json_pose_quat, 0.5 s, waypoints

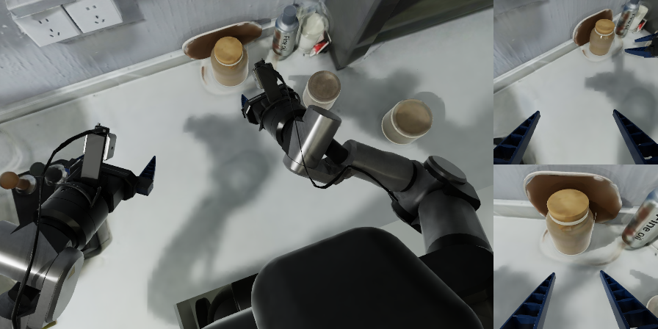R 499 -113 92, 74 11 -67, 14 -99 0, 60. L 411 196 216, 61 -43 -67, -57 -82 0, 97. Camera 172 30 919, 20 -7 -98, -34 -94 0
{"right": {"position": [0.499, -0.113, 0.092], "rotation": [0.029, -0.910, -0.067, -0.407], "gripper": 0.060}, "left": {"position": [0.411, 0.196, 0.216], "rotation": [0.123, 0.870, -0.275, 0.390], "gripper": 0.097}}

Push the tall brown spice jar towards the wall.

{"right": {"position": [0.498, -0.115, 0.094], "rotation": [0.029, -0.910, -0.066, -0.408]}, "left": {"gripper": 0.098}}
